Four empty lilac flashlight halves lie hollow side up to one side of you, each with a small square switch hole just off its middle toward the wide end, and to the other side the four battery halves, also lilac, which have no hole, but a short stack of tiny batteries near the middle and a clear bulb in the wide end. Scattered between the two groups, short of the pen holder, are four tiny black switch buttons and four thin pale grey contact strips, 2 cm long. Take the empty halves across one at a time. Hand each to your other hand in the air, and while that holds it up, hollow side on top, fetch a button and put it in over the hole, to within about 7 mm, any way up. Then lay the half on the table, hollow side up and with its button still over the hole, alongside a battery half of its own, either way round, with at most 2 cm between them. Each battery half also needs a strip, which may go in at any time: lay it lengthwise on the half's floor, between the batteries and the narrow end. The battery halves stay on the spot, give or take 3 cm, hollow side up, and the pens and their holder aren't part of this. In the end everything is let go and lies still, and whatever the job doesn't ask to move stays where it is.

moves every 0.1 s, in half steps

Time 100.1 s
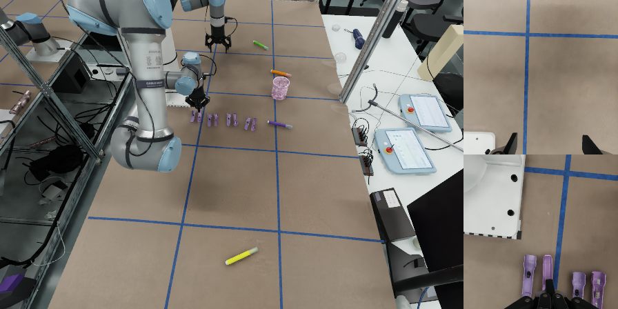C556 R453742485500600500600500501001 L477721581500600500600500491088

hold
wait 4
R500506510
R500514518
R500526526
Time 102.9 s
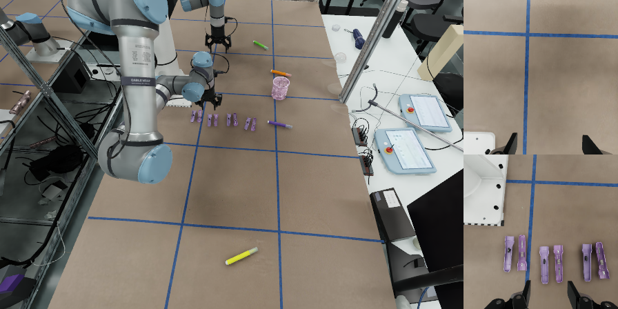C556 R470724470501599516600500495063 L477721581500600500600500491088

R596458390527508498530
R566478420519506498519
R542488447512504498505
R524494470507502499500
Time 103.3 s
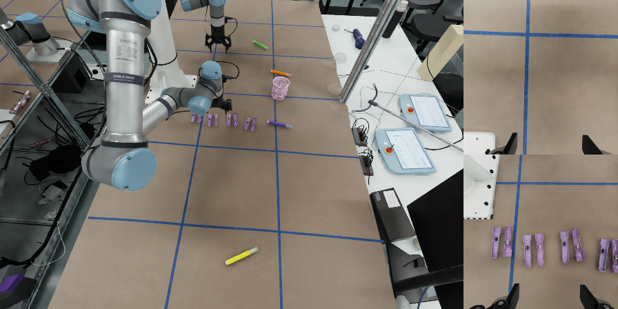C556 R479720460502597525600500492087 L477721581500600500600500491088

R512498483
R506500492
R502500496
hold
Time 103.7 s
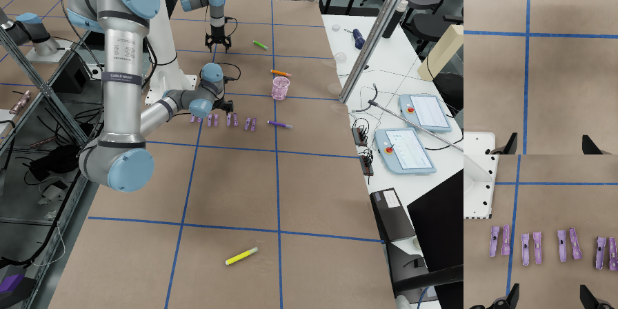C556 R480720459502596526600500492087 L477721581500600500600500491088

hold
hold
hold
hold
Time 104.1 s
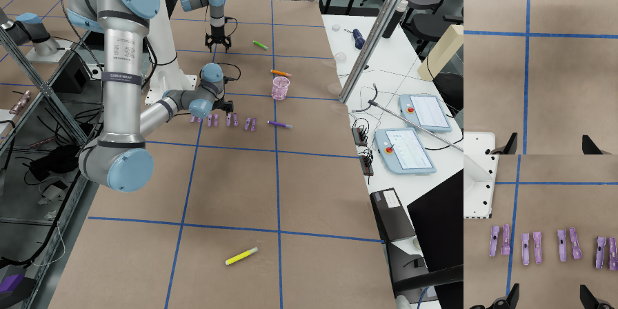C556 R480720458502596526600500492087 L477721581500600500600500491088

hold
hold
hold
hold
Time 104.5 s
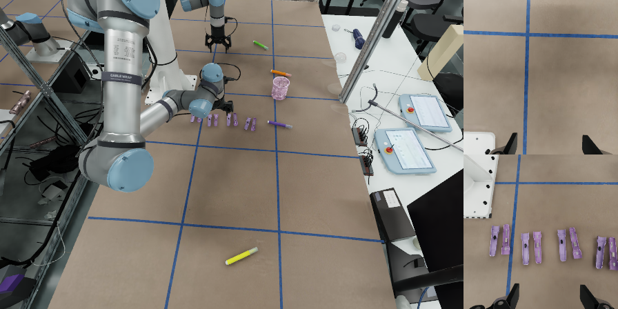C556 R480720458502596526600500492087 L477721581500600500600500491088

hold
hold
hold
hold
